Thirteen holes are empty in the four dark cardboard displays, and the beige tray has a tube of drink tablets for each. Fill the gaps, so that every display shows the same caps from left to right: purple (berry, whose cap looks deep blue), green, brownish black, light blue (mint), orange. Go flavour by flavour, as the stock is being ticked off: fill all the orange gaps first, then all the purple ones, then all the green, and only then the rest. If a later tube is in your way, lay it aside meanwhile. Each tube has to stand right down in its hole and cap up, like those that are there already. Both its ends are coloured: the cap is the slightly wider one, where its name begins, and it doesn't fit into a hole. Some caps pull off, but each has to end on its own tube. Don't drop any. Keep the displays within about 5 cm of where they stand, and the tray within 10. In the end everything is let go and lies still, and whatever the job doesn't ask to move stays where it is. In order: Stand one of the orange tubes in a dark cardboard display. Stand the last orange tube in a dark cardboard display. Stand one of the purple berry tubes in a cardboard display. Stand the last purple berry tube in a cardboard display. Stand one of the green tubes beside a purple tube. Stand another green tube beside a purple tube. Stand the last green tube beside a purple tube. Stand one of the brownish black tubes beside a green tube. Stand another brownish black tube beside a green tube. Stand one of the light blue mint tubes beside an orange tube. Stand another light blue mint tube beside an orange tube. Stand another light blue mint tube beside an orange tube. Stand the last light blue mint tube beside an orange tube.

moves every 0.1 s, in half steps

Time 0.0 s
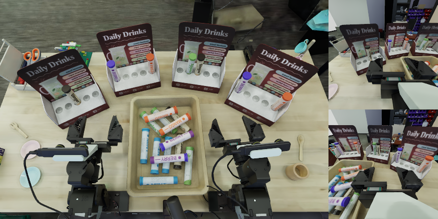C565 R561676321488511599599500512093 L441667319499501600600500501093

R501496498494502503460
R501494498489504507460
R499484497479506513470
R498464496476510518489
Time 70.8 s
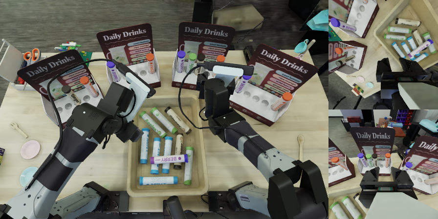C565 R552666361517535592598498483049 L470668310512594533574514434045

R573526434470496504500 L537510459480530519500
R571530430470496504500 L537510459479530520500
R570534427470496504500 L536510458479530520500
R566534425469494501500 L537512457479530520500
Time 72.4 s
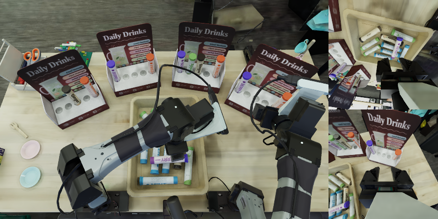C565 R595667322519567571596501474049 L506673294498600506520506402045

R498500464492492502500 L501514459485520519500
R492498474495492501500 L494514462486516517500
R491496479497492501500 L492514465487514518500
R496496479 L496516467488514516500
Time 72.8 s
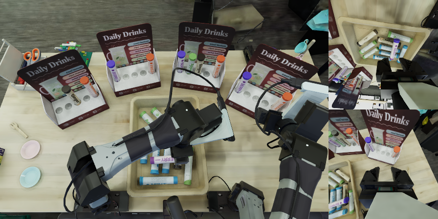C565 R596668319517570570597501475049 L509675292496600504514504401045

R498494480497496501500 L496518467488514516500
R495494485 L489514471488512516500
R493494489 L489514475490508513500
R492496491 L488516477490508513500
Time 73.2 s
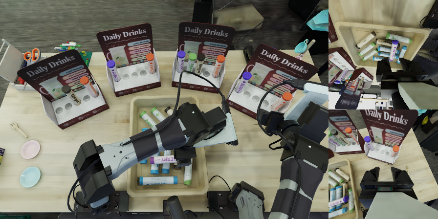C565 R596667318517570569597501475049 L510677291494600503511503401045

R492498491 L485520478490506513500
R493498492 L487524479490506513500
R493496492 L485522478490506513500
R494496494 L483520477490506513500
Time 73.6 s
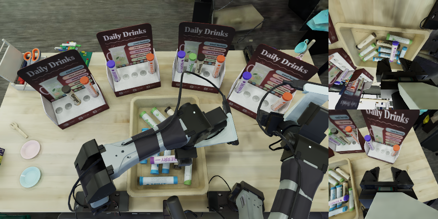C565 R596668317516571569597501476049 L511678291494600503511504401045

R496494495 L480518475490506513500
R497496498 L478516474490506513500
L478516474489506515500
L478514474490506513500
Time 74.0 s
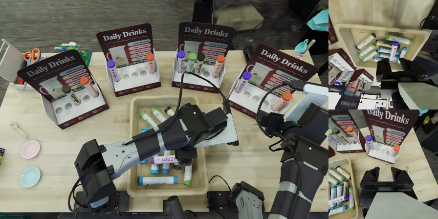C565 R595667317516570569597501477049 L511679291494600502510503401045

L479512476490506513500
L479508481493504512500
L485504489496502507500
L491502495
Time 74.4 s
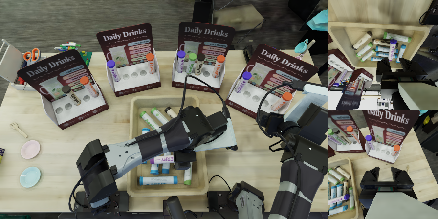C565 R595667317516570569597501477049 L509680288489599499508500400045

L496500500
hold
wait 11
L506510501
L511522502
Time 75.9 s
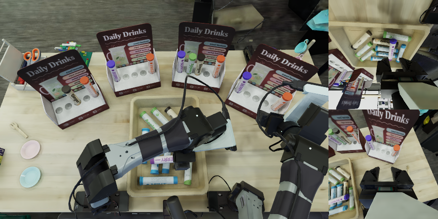C565 R595667317516570569597501477049 L509681288489599499508500400045

L517548503500500496500
L521566503
L523564504
L528558504501500494500
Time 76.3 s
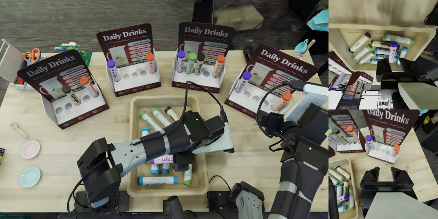C565 R595667317516570569597501477049 L509688288489599499508500400045

L529554503501500494500
L525550501501500494500
L522544499
L519538499
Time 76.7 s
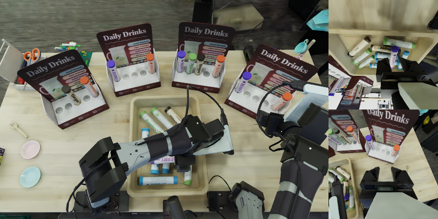C565 R595667317516570569597501477049 L511693288491600500507500400045

L516534500
L514534499
L511534497
L510534494498500499500
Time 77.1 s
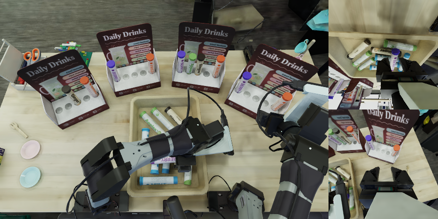C565 R595667317516570569597501477049 L512696289492600500507501400045

L510532494
L509528496
L509522496
L506518497
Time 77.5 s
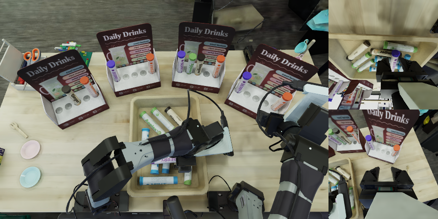C565 R595667317516570569597501477049 L513698289493600500507501400045

L505516496
L503516495
L503516495
L501514494
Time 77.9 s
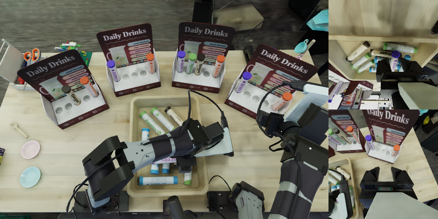C565 R595667317516570569597501477049 L513699288493600500506500400045

L502508497
hold
hold
hold
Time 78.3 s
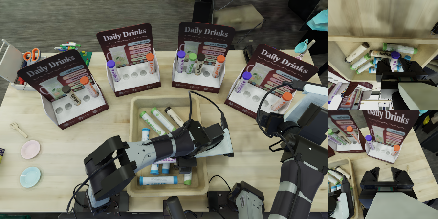C565 R595667317516570569597501477049 L513700288493600499506500400045

hold
L500500500501500498466
L500500500501500498466
L500500500500500500482
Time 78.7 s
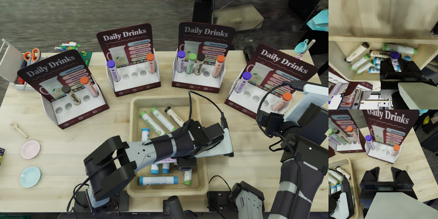C565 R595667317516570569597501477049 L514700288493600499507500400027

L500500500500500500485
L500498500500500500485
L500498500500500500485
L503470502502500497490
L507440504503500495490
L507436504504500493490
L506420510504498493490
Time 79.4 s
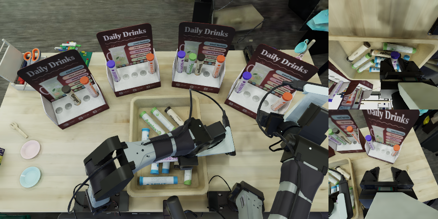C565 R595667317516570569597501477049 L515697288494600500507500400026

L495412513503496495490
L488420528501488494490
L483434541502482489490
L469450561503472488490
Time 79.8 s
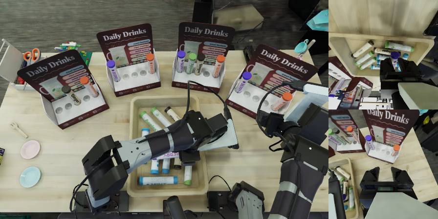C565 R595667317516570569597501477049 L515691292497600500511500401026

L463456576504464486490
L462446577507460481490
L463436576510458475490
R491508504495498501485 L460426569513458470490
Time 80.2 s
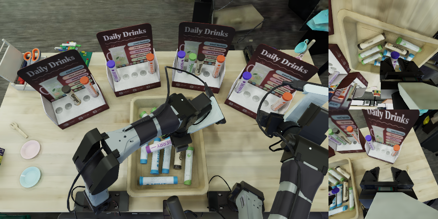C565 R595667317516570569597501477046 L509687304503600500532500405026

R481516510487494502485 L457424563516456468490
R453516514479484504492 L448426553517456471490
R430508517475478504500 L446430550517456471490
R445500507480484502500 L466444536513468477490
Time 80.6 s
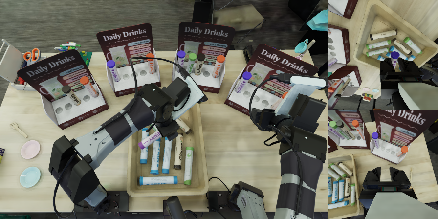C565 R588668321508575565599500488035 L500679311513599508553500415026

R442496501480484502500 L467446534515472478490
R436502495476482505500 L463446532516472479490
R434502499476480505500 L461450528516472479490
R425506498473478503500 L449442533521468480490
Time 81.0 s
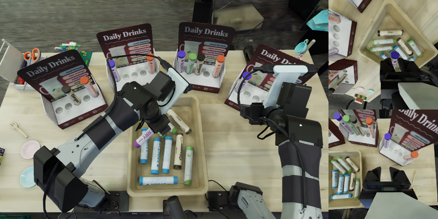C565 R578666324501580560600499500035 L493674314518597515564500423026

R422510494470478504500 L446440533524468479490
R428512493471480502500 L450446531521472480490
R429514491469482501500 L445446531523470481490
R426514487468482500500 L443448531524470482490
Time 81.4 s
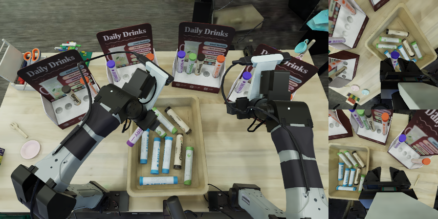C565 R565666327492586551599500514035 L484669317521595524576500434026

R428514488469482498500 L442452529526472483490
R426514487469482498500 L438452527528472484490
R426516485469482498500 L437452528530472485490
R424516484469482498500 L437452528530474485490
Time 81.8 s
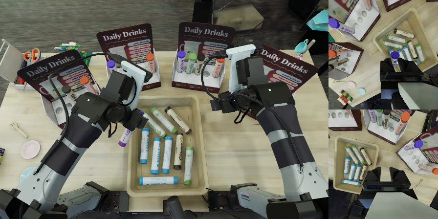C565 R552666329487591540596502528035 L473666318521591535585500447026

R422518483470480496500 L436452527531474486490
R422520478468480495500 L437454526533474487490
R420520479466480494500 L435454525535474488490
R449516477473488494500 L458458524531482490490
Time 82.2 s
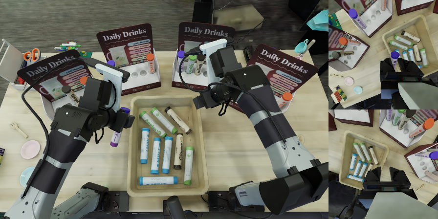C565 R538667331484594529592504540035 L462664319519587546592501460026

R449518473473488494500 L457458526532482493490
R445520468473486494500 L453458526534482494490
R425520473471480495500 L435458525536476493490
R445522475475486495500 L451456525534482494490
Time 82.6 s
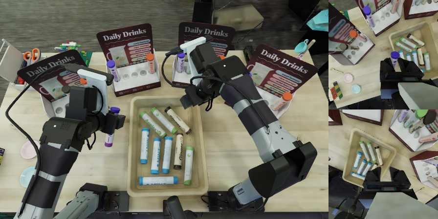C565 R527668332483596521588505548035 L454664319515583554596502471026

R446526469473486494500 L454452524535484495490
R444524465472486493500 L454454524536484498490
R424524468471480495500 L437456521539480497490
R445524468473486494500 L455454522535486499490
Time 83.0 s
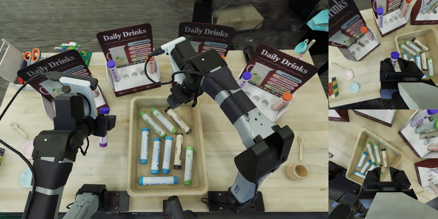C565 R515671333482598513583508556035 L446663318510577562598501482026

R451532460472486493500 L455450522536486502490
R450534459472486493500 L452450523537486503490
R433536464472482493500 L438452520540482502490
R449532461475486495500 L451452520536486505490
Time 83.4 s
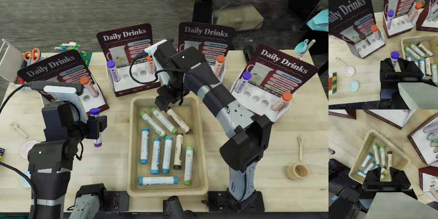C565 R505674333482598506578510562035 L438663317503572569600501494026

R452540459474486492500 L451448520540486507490
R456544461474486492500 L444446521543484506490
R452544468476488493500 L437446517542482508490
R456558468479488492500 L424440516547478511490
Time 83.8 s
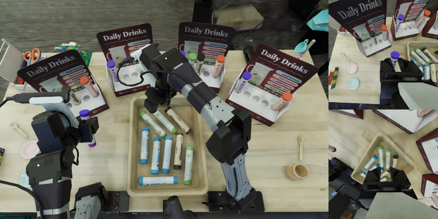C565 R496679332483598500574513566035 L430663316495565576600501505026

R467564469479492492500 L419436516552476514490
R484548475483496493500 L437440517546484513490
R491542483487498495500 L435434516547482515490
R494538487489500496500 L427428518550482517490
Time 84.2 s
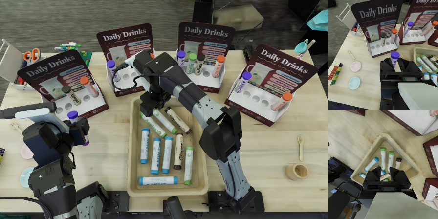C565 R492685332484599497572514568035 L420664316484555582598500519026

R497532485489500496500 L437432517545484519490
R501532478487500495500 L429428515546482520490
R506530473485500494500 L424422519550482522490
R508530470483500493500 L429424515548482521490
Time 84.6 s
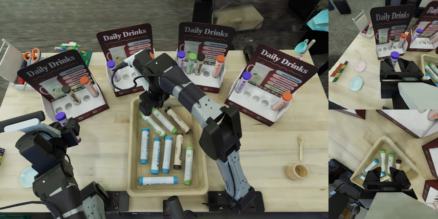C565 R491686333483598498572514568035 L409665315472545585595499532026

R508526470483500493500 L431424523544486523490
R508524470484500491500 L443418531543492525490
R509522473486500492500 L443416531541492526490
R509516477488500493500 L450422534534494524490
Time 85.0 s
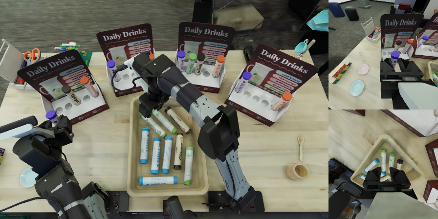C565 R491688331484599494572515568035 L402664318466535587593498538026

R507506483493500496500 L460422533531498522490
R505500491 L467424529528500523490
R502498497 L472422525528500523490
L474426522525498524490
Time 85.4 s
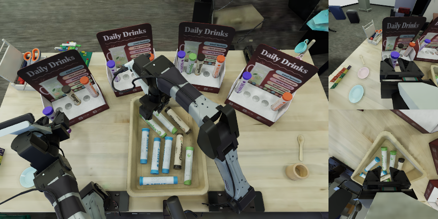C565 R492689329486599492573516567035 L398664321465532588593498538026

L476432521525498521490
L476436521523498520490
L476438521521498519490
L479438516520498521490
